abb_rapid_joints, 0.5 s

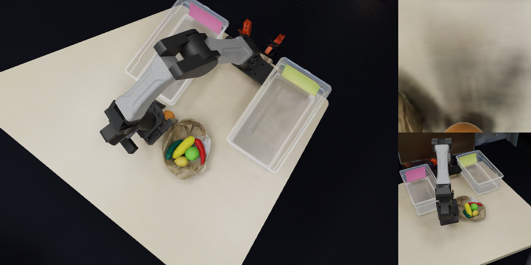R joints -19 130 92 -70 -4 -8, 289 -90 33, -27 17 -95, -21 -97 -12, 59. Camera 421 134 1092, -13 -10 -99, -61 79 0
MoveAbsJ [-18.6,130.3,91.8,-69.8,-4.4,-7.9], vmax, fine, tool0;
g_MoveTo 59.0;

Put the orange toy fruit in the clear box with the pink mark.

MoveAbsJ [-18.9,131.5,91.4,-67.2,-4.0,-8.7], vmax, fine, tool0;
g_MoveTo 53.7;
